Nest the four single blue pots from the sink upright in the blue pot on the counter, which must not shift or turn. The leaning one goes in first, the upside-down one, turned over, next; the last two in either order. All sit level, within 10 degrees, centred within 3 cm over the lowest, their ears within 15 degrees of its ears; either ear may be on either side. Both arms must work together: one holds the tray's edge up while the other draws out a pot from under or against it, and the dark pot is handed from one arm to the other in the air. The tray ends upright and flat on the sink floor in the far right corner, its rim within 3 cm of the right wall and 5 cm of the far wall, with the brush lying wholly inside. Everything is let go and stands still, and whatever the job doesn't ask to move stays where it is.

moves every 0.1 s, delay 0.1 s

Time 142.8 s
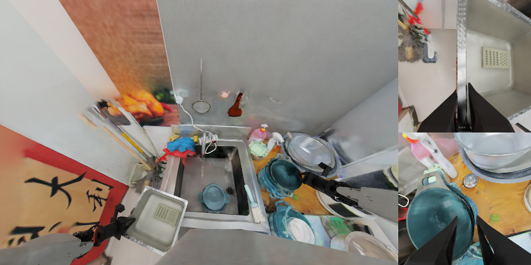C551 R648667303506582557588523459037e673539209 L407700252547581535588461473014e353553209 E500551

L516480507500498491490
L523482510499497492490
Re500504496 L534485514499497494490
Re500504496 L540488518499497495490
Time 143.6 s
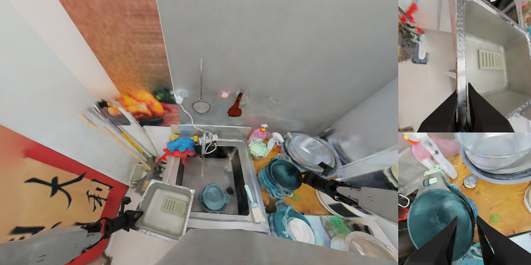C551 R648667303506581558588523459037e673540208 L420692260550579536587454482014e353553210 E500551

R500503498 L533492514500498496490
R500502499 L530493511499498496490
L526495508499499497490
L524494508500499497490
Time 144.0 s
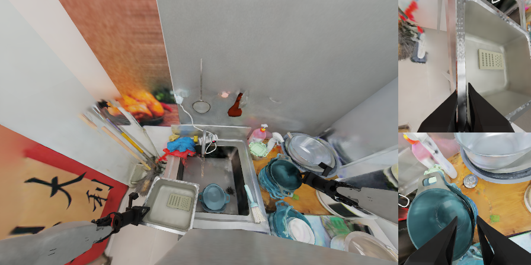C551 R648667303506581558588523459037e673540208 L428691265548580536588454487014e353556210 E500551

L519495506500499497490
L517495505500500496490
L516495504500500497490
L516495505
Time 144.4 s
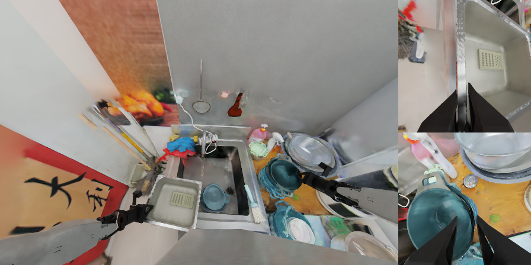C551 R648667303506581558588523459037e673540208 L432690266547580536588454488014e353559210 E500551

L516495505501500497490
L517495505500500496490
L516495505500499497490
L514495504500500497490
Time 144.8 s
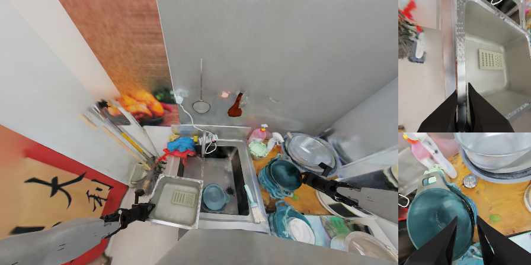C551 R648667303506581558588523459037e673540208 L435690268546581536588454490014e353561210 E500551

L512495503501501496490
L510496501501501496490
L509496501501500497490
L508496501
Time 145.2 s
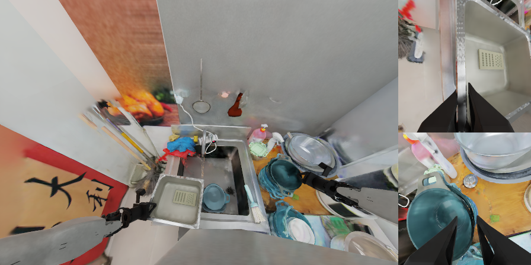C551 R648667303506581558588523459037e673540208 L436690268547581536588453490014e353561210 E500551

L508497501
L507497500
L505499500
L502500501
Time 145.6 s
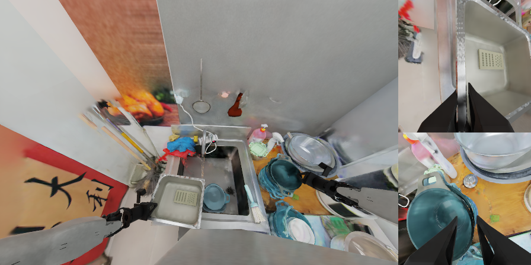C551 R648667303506581558588523459037e673540208 L437689269548579537587452490014e353562210 E500551

hold
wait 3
R500495496 L508501506499500501490
R499489492 L515502511498499502490
R498483489 L525503518497498502490
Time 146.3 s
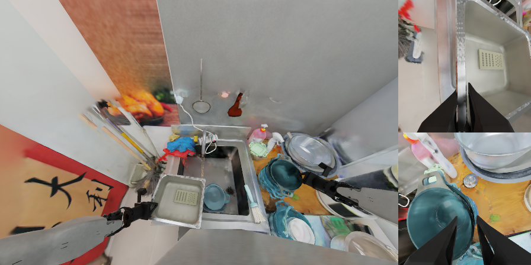C551 R648667302506582557588523459037e673539207 L439689270547581536588453491014e354564211 E500551

R498479489 L531503521497497501490
R493480492500499498500 L534504523496497501490
R488481496499498498500 L535505523495497500490
R489486499 L527504518497498499490
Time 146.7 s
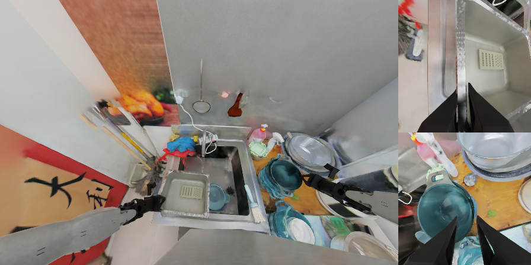C551 R646660297507582556589521459037e672532205 L449691277543584533590455498014e356575212 E500551

R483487504500498498500 L526506519497498498490
R479487507499497496500 L525509519495497499490
R479489507499497498500 L518509518496497501490
R477490510500497499500 L526507520497497498490
